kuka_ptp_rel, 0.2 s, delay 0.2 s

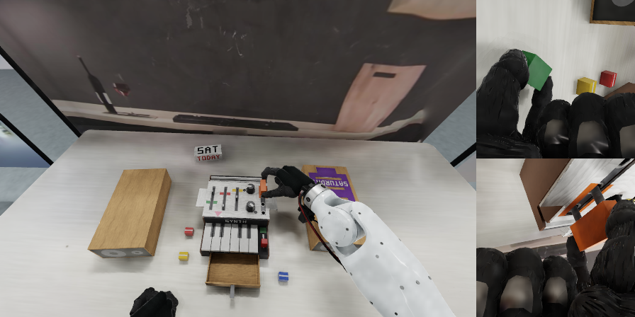R joints -83 -67 69 -86 -45 -10 9, 505 -92 105, 5 84 -53, -100 6 0, 39, tips -10 -116 186, -13 -171 185, -4 -125 121, 9 -128 111, 20 -126 100. L joints 98 -24 -23 -123 123 16 -29, 226 196 21, 23 28 -93, 78 -62 0, 20, tips 5 124 184, -1 163 183, 1 124 124, 13 124 111, 23 124 101. Camera 162 -14 613, 67 1 -74, 1 -100 -1

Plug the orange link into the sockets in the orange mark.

R: PTP_REL {A1 -0.02, A2 0.02, A3 -0.02, A4 -0.05, A5 -0.02, A6 0.07, A7 0.06}
R: GRIP(0.0)
L: PTP_REL {A1 -0.05, A2 -0.09, A3 -0.03, A4 0.10, A5 -0.02, A6 0.04, A7 0.05}
L: GRIP(0.0)
